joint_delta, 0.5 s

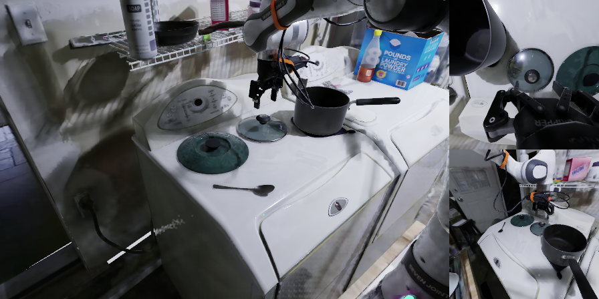R joints 0 24 -14 -99 6 122 -20, 644 -129 107, 0 0 -100, -10 99 0, 88. Camera 0 525 561, 65 -48 -58, -59 -80 0

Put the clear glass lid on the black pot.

R496522503491507532495499
